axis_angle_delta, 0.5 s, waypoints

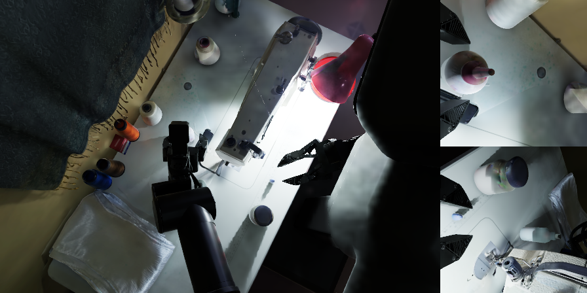R 65 -19 86, 54 56 -63, 71 -70 0, 37. L 364 12 20, 30 -53 -79, -88 -47 -2, 76. Camera 179 149 1000, 8 -16 -98, -88 -47 0

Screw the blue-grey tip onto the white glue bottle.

right position: -0.5 0.4 -1.5; rotation: -0.95 0.26 0.17 1.4; gripper: 3.6
left position: 0.0 0.0 0.0; rotation: 0.61 0.62 0.50 0.1; gripper: 7.6
